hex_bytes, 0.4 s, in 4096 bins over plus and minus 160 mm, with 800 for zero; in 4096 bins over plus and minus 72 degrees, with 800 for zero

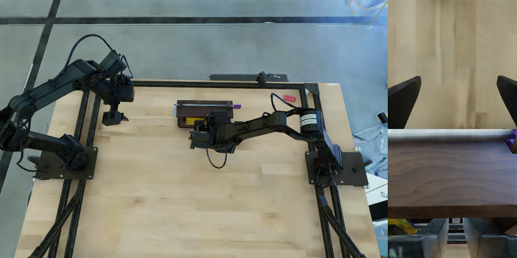R 92 975 485, 2 59 81, 100 0 -3, 14. L -247 876 482, 33 94 -1, -4 0 -100, 79. Camera 1023, 0 91 42, 100 0 0

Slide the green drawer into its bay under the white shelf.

8087FC8068017FC7F8D36800800800800800800000
